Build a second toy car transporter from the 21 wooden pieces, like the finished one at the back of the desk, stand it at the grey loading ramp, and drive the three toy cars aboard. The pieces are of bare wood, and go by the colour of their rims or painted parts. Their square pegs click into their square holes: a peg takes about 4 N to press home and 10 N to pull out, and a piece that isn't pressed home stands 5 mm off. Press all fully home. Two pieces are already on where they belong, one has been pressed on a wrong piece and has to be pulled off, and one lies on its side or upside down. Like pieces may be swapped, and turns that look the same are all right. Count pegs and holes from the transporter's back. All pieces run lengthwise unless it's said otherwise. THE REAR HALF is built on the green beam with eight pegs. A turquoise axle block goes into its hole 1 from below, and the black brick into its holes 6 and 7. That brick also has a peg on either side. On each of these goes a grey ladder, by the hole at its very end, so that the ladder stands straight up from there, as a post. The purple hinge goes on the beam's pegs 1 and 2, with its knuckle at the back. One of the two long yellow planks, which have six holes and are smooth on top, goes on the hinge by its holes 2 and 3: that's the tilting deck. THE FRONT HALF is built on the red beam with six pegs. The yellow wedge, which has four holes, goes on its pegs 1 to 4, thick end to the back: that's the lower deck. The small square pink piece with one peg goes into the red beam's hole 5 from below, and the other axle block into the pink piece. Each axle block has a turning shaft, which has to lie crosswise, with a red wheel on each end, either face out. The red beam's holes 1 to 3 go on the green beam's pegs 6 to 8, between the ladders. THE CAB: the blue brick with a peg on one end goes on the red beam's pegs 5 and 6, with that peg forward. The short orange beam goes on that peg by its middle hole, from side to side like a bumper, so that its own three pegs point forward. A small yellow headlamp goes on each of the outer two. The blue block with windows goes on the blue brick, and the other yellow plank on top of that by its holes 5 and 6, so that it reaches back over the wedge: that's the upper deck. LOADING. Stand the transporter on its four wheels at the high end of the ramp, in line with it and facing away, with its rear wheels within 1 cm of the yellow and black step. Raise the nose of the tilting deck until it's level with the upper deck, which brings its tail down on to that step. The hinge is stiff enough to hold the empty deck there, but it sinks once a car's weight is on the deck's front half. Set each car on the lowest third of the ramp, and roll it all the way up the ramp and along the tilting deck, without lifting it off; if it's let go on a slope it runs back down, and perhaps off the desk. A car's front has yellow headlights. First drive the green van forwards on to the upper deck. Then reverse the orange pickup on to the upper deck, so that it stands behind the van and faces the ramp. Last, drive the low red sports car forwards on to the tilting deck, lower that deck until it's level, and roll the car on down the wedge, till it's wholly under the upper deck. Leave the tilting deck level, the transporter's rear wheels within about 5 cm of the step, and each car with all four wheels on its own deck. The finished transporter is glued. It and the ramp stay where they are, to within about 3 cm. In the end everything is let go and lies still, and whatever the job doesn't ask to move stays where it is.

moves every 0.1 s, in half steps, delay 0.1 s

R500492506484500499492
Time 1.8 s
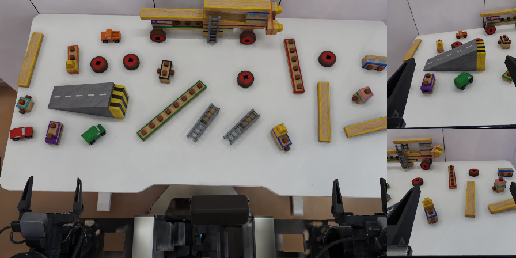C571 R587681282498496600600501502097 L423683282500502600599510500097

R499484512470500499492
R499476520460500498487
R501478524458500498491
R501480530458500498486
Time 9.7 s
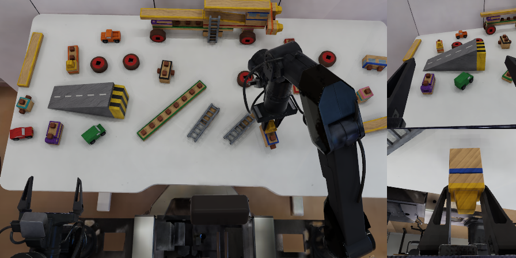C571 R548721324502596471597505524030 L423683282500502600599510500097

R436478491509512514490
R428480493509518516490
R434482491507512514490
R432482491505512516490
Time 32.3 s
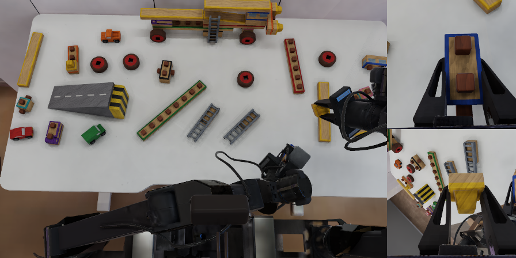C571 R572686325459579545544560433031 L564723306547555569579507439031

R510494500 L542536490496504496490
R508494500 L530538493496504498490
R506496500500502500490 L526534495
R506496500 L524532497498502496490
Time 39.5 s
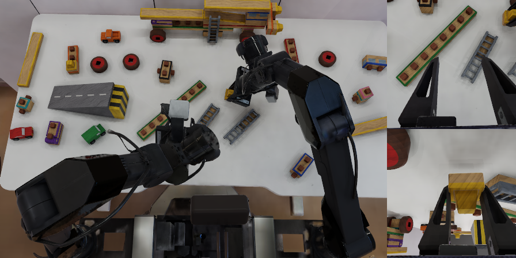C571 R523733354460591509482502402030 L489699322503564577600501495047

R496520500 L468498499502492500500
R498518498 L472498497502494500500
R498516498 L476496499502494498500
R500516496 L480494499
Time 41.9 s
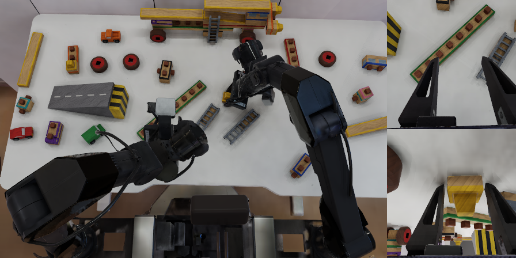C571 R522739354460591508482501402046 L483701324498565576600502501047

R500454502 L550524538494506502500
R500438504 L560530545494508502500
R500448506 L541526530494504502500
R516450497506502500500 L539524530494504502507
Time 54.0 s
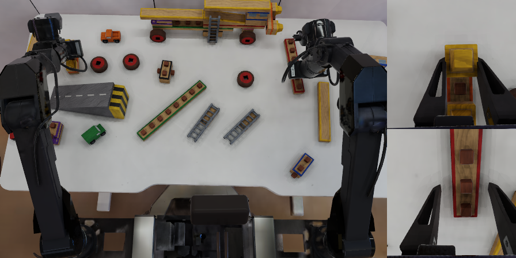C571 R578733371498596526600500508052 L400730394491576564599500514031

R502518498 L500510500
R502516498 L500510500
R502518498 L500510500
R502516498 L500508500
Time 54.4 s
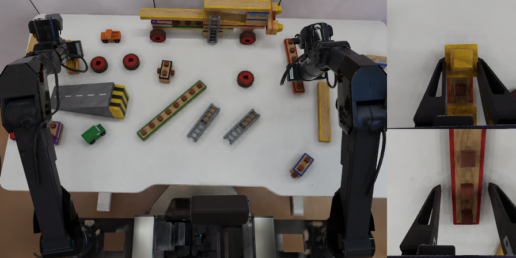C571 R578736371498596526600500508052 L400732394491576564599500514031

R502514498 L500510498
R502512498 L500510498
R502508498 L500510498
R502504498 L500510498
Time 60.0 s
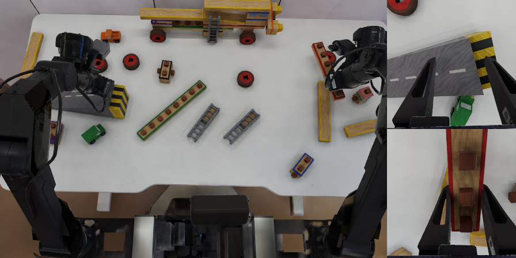C571 R600724358494597522597501524031 L436712352513592537591503459053

R535474488504496500490 L556494446496524502500
R524476493 L540490464498516502500
R522478493504498500490 L540494464498516502500
R526476493506494500490 L546498458498520502500
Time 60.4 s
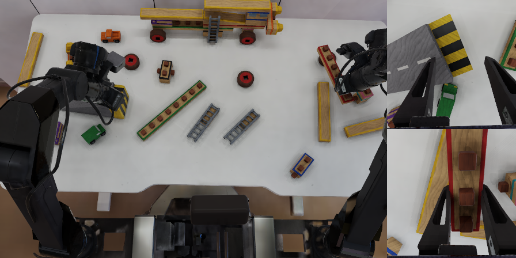C571 R604722355492597522596501528031 L444713343516594531586502448053

R535474490506496500490 L554502446496524504500
R524480495506500500490 L538498464498516502500
R520484497506498500490 L535500468498516500500
R520486497506496500490 L537502468498516500500
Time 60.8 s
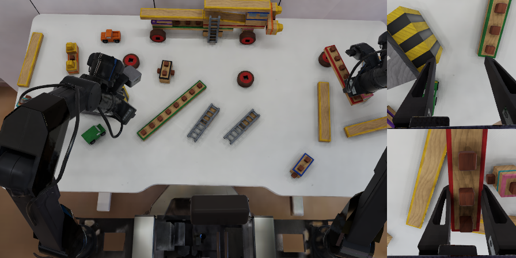C571 R609720354491597523595501531031 L452715335517596524579501438053

R524486495 L540504464498516502500
R520484497504500498490 L533502469500514502500
R514486499 L525498481500510500500
R512490503 L519502489502506498500
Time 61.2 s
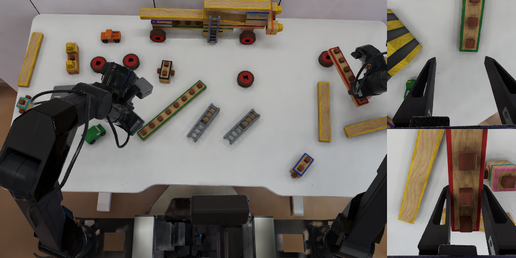C571 R613720352491597523595501532031 L457717328517597518573500431053

R514494507 L514506495502506498500
R512496507 L512508495
R510496506 L512506499
R510498506 L512508497502504498500
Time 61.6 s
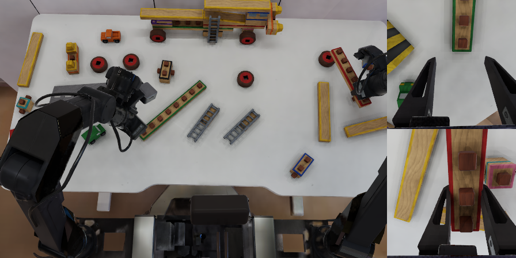C571 R614720352491597523595501532031 L459719326517597517571500429053

R512498509504498500490 L510508496
R512498509 L510508496502504500500
R508496506 L510502500
R504492506 L508496504
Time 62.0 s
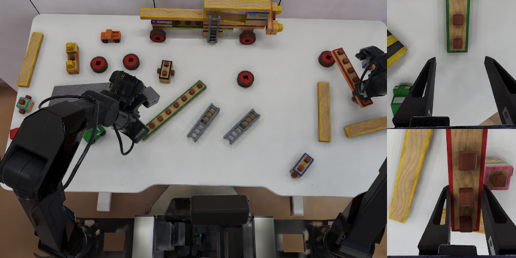C571 R616721352491597523594501533031 L460722324517597516569499428053

R502490506 L506494506
R502490506 L506494506
R502492506 L504492506
R502492506 L504492506
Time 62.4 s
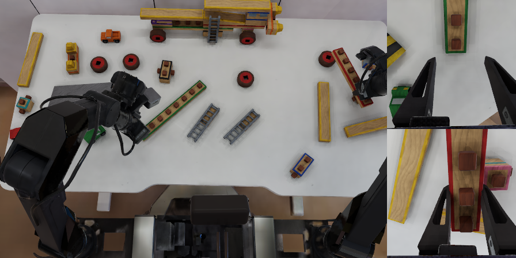C571 R616721352491597523594501533031 L461722324517597516569499428053

R502494504 L504494504
R500496502 L504496504
R500496502 L502496502
hold
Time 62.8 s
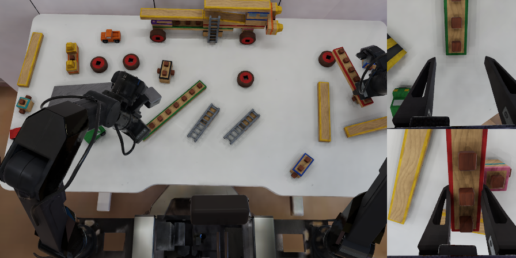C571 R616721353491597524594501533031 L461722324518597517569500427053

hold
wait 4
R522504505 L500526502
R542508510 L500550506
R550510512500502498490 L496566500
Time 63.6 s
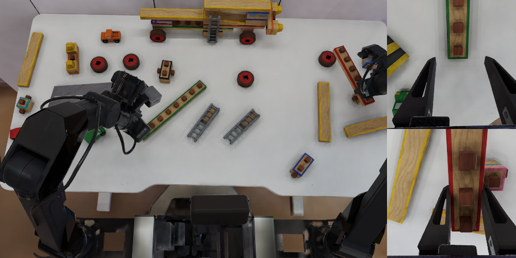C571 R618720354491596525594500534031 L462723326519596519569501427053

R538516508 L494564496
R526512505 L494552496
R518508503 L496536496
R510508500 L496530496
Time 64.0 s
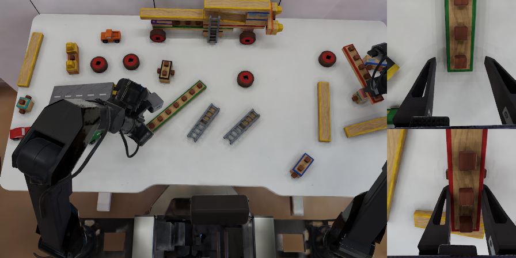C571 R625722355492596525594499533031 L462733326518597518569501427053

R504508500 L496528498
R500510498 L496524496
R500512498 L494520496
R500512498 L496516498
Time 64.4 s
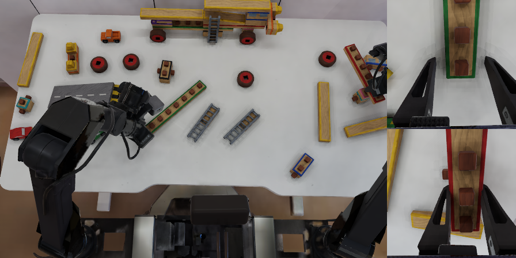C571 R626722356492596525594499533031 L462737326518597518568501427053

R500516498 L496512498
R500518498 L496508498
R500518498 L496506498
R500518498 L496504498
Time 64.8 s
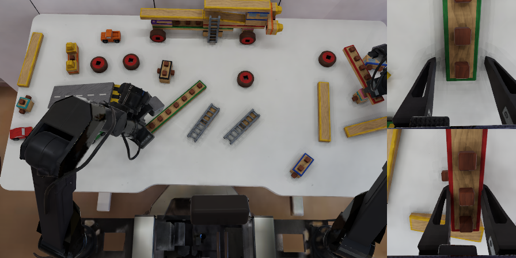C571 R626724356492596526594499533031 L462738326518597518568500427053

R500514498 L496504498498498500460
R500512498 L496504498498498500460
R500510498 L496504498498498500460
R500506498 L498504498498500500470
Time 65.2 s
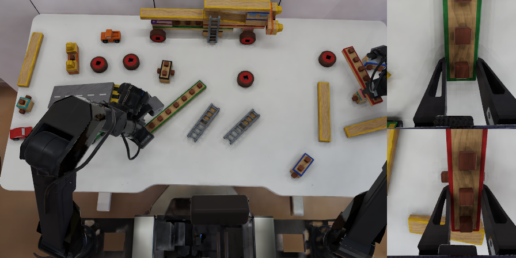C571 R626725356492596525594499533031 L462738326519597518569500427031

R500506498 L498504498498500502470
R500506498 L498502500500500502470
R500504498
hold
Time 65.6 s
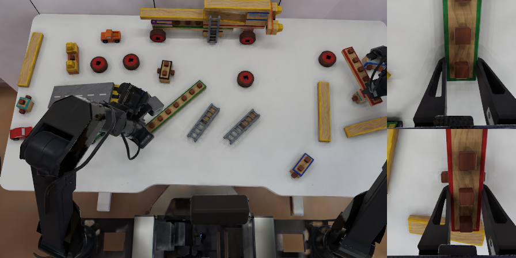C571 R626726356492596525594499533031 L462738326519597518569500427031

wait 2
R500510496498498500490
R498518494496498500490
R496522492494500502490
R496526490494500502490
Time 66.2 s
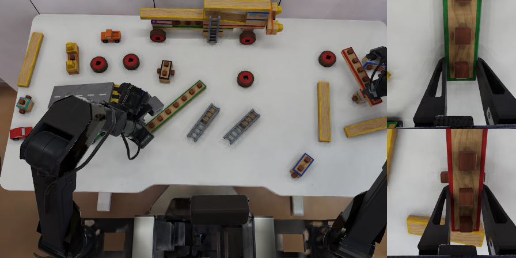C571 R626726356492596525594499534031 L462738326519597518569500427031

R496524490494500502490
R496520490494500502490
R496518492494500502490
R496518492494500502490
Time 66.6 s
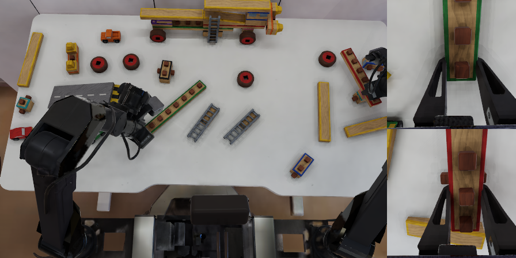C571 R626727356492596525594499534031 L462738326518597518569500427031

R496518492494500502490
R496512494
R498506498498500502490
R498502500
R500498502500500500490
hold
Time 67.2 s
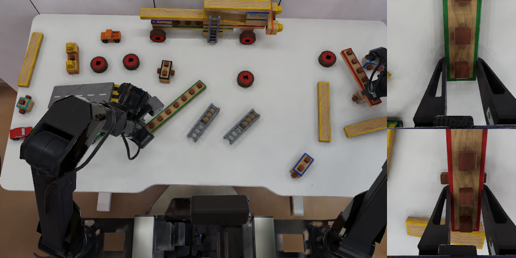C571 R626727356491596525594500534031 L462738326518597518569500427031

hold
hold
hold
L498472502500498500490
L498440506502496498490
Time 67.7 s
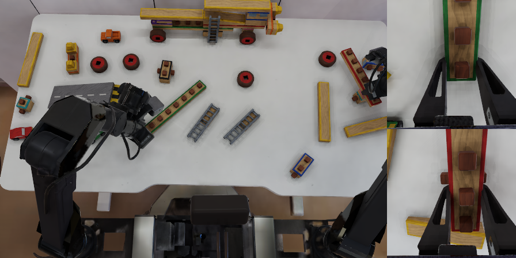C571 R626727356491597525594500534031 L461738326518597518569501427031

L491416530508482494490
L489402562519470489490
L483406575521466487490
L477416569519466487490
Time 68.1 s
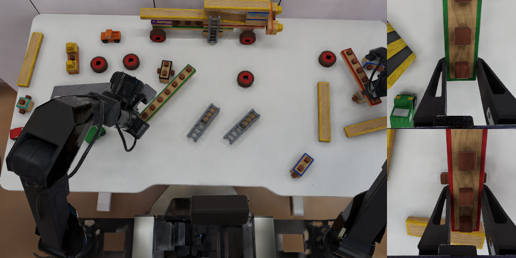C571 R626727356491597525594500534031 L457726331515596522578503438031

L469424565517464489490
L467428563515464489490
L463430558515464489490
L461432556512464491490
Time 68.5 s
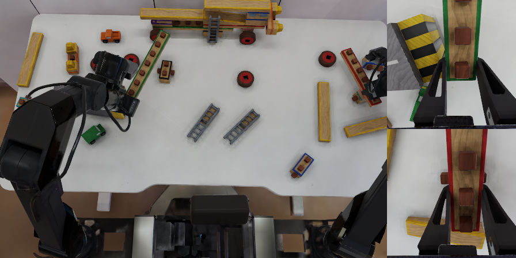C571 R626727356491597525594500534031 L450716342511594532592503461031

L458434550512464491490
L456438550512464491490
L452444544510462490490
L450448542508462490490
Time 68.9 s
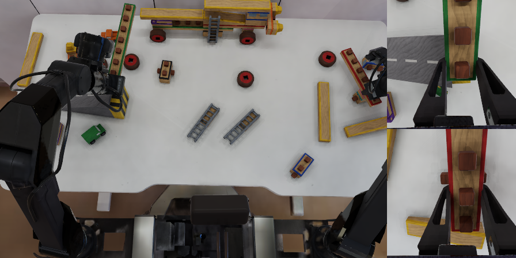C571 R626727356491597525594500534031 L441706351505592539599501487031

L448454540508464490490
L446456538508464490490
L444460534508464492490
L443462531506464492490
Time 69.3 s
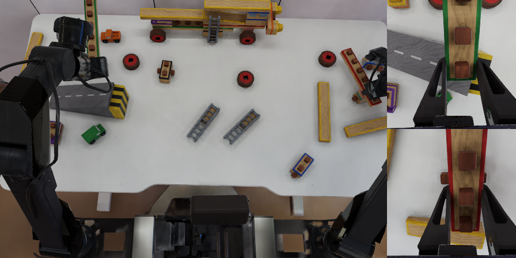C571 R626727356491597525594500534031 L430701357497591541599497514031

L443468527506464492490
L441474525506462492490
L439480521504462492490
L437484521504464492490
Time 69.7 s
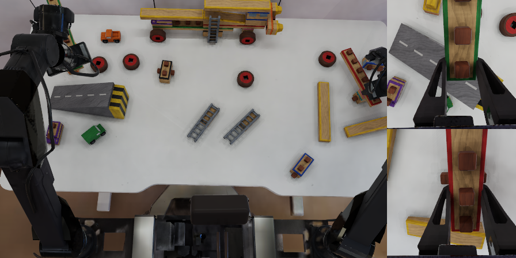C571 R626727356491597525594500534031 L418698361489591540591494540031

L437488517502464492490
L437492515502462494490
L435498513502462494490
L435502511502464494490
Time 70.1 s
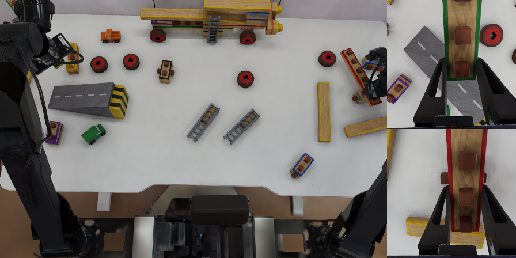C571 R626727356491597525594500534031 L405699364481592534577492563031

L434510505500464494490
L436514503498464494490
L436522499498464494490
L436524499498464496490
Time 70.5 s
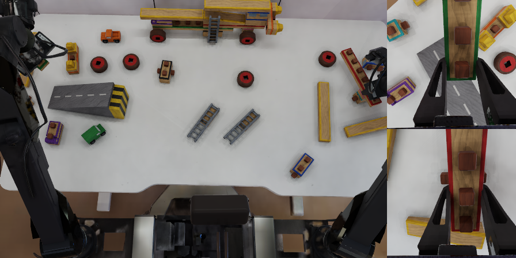C571 R626727356491597525594500534031 L392703364475594525558493581031

L460512500500478496490
L464516498500480496490
L458524494498474496490
L464518496498478498490
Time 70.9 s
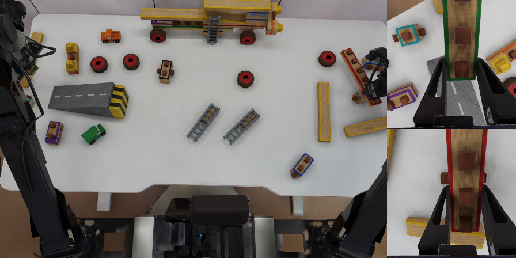C571 R626727356491597525594500534031 L382709362473595517541496591031

L468526493496482496490
L476526493498484496490
L478522495500486498490
L480516495500488498490
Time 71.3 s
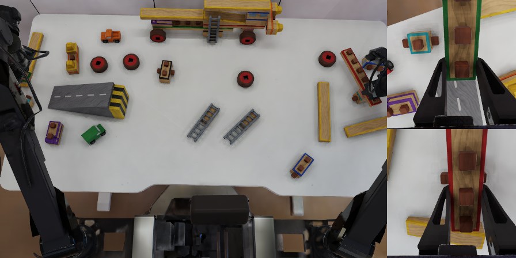C571 R626727356491597525594500534031 L376717360472596508528501596031

L490506500502494498490
L494502498
L498500496
L498496494504498498490
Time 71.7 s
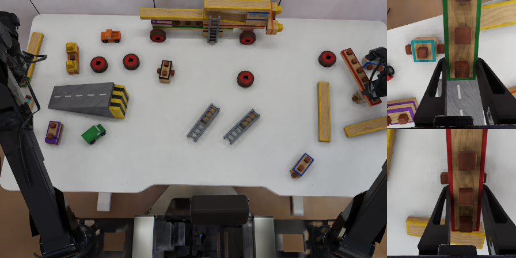C571 R626727356491597525594500534031 L373722358472596504524503597031

L498492496
L498492496506500498490
L498494496506500498490
L498492496506498498490
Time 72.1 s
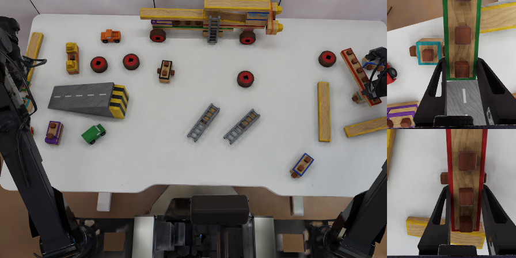C571 R626727356491597525594500534031 L373724356472596503523503597031

L500488502506500498490
L502484504506500498490
L504482508508500498490
L504482508508500498490
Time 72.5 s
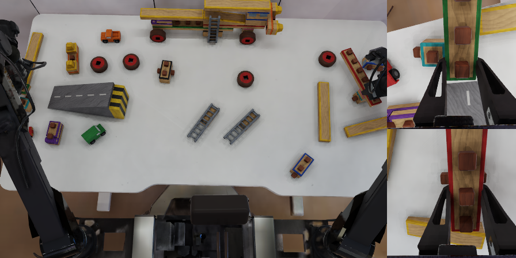C571 R626727356491597525594500534031 L372725355472596503523504597031

L504482508506500498490
L504482508506502498490
L502486508
L502492504
